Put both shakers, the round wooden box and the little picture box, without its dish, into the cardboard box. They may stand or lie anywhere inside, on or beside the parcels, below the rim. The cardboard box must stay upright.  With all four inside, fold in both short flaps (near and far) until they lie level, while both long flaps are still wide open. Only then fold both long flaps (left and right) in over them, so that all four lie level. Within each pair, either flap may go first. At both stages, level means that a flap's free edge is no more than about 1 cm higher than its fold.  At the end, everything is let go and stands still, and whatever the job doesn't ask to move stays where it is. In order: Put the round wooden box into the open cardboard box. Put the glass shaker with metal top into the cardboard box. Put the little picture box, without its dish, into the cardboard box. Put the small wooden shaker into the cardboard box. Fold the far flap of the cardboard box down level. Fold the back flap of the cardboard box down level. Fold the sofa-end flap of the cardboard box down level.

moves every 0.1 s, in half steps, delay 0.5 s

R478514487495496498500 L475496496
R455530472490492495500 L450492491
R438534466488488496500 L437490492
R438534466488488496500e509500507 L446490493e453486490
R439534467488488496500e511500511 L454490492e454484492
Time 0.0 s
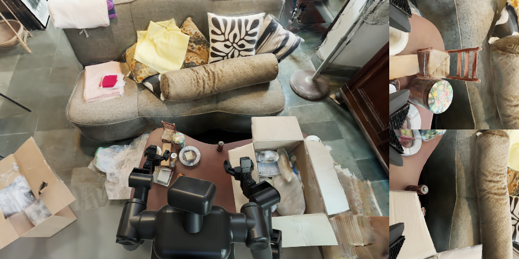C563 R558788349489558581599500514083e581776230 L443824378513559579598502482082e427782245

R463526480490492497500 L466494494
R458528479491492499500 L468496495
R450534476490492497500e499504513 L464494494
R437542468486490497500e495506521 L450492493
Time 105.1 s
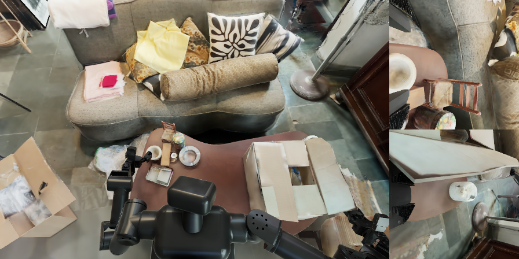C563 R701787285508562578599500490000e623704219 L416819373513559579598502482082e410776241

R433478521496496500500
R437482519496494501500
R438494528494494502500
R435504533494496502500
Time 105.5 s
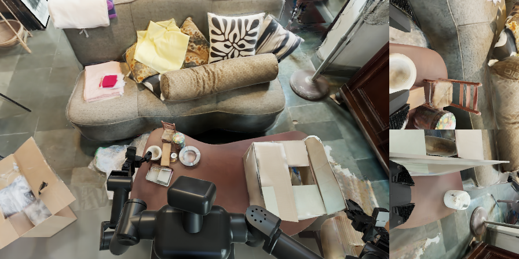C563 R689776289505564577600500493000e618690213 L416819373513559579598502482082e410776241

R437506532494496502500
R439510531494496500500
R438512534494496500500
R439512531494494502500
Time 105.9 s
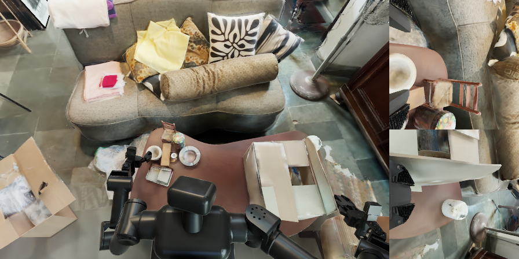C563 R678773293504565576600500495000e614682211 L416819373513559579598502482082e410776241

R444518534494494502535
R446524537494494500535
R446524537494494500530
R448524539494494500513
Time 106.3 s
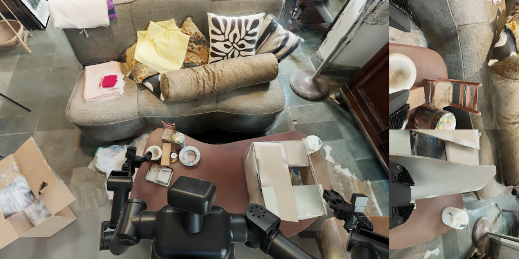C563 R667774300503568574600500497000e612678211 L416819373513559579598502482082e410776241

R449528541494494500500
R450528538494494502500
R451530535496498500500
R449534536495500498500
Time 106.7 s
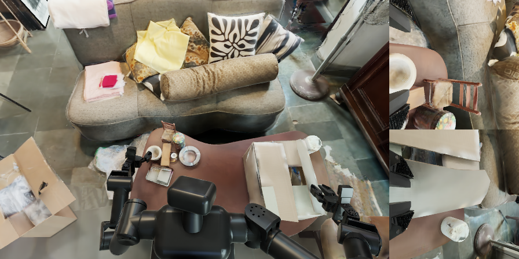C563 R657777308500570572600500500031e613677214 L416819373513559579598502482082e410776241

R456528525
R464526518497500499500
R471528515498504494500
R461530517497502497500
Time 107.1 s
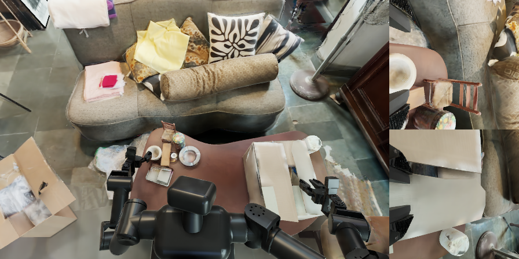C563 R649782316500572569600499502035e615677217 L416819373513559579598502482082e410776241

R473520508
R482518504497502499500
R488520502
R484524502
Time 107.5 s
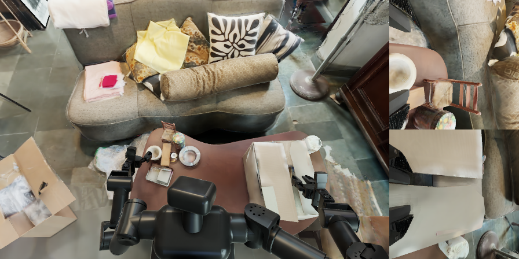C563 R642787321502573569600496501035e618679220 L416819373513559579598502482082e410776241

R489520500
R492516501
R494514500
R494516500499502498500
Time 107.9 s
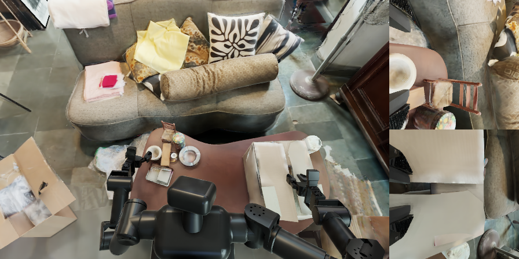C563 R638791323504573568600495499035e620681222 L416819373513559579598502482082e410776241

R494516500
R493510498
R495504498
hold
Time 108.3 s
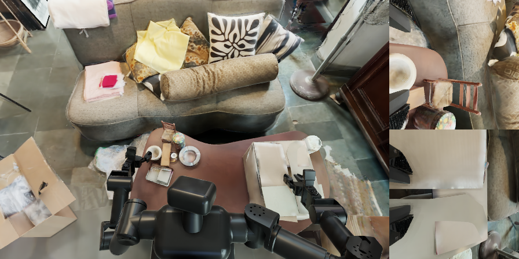C563 R636794324504574568600495500035e621683223 L416819373513559579598502482082e410776241

R497502497
R499502496
R499502498
hold
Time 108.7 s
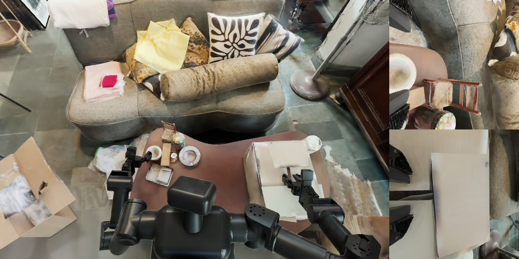C563 R636795324505574568600494498035e622684224 L416819373513559579598502482082e410776241

hold
R499482498
R499462496
R500448500500500500540
R499448498500500500540
R499446496502498499540
R498448494502498499523
R499448496500500500511
R499448496
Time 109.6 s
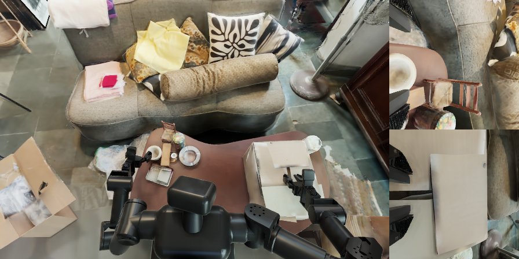C563 R636790323505574567600495498042e619681221 L416819373513559579598502482082e410776241

R500468500
R500490500
hold
hold
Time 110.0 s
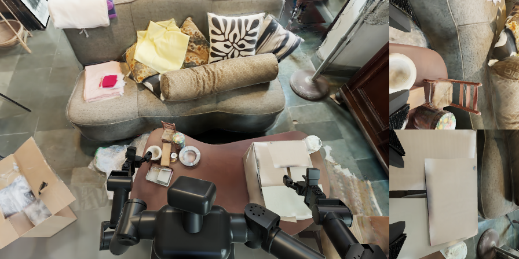C563 R636780322505574567600495499082e614676217 L416819373513559579598502482082e410776241

hold
hold
hold
hold
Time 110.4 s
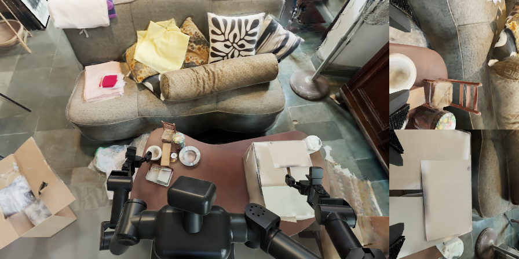C563 R636776322505574567600494499083e612673215 L416819373513559579598502482082e410776241

hold
hold
hold
hold
